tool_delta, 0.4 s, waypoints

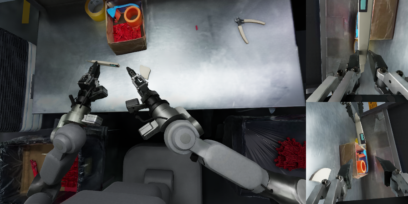R -204 609 177, -61 31 73, -4 -93 36, 45. L -352 638 227, 13 30 95, 9 95 -31, 17. Camera 781, -20 97 11, 98 20 0

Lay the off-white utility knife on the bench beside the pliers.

R517502500500500493499 L517497501498503501483
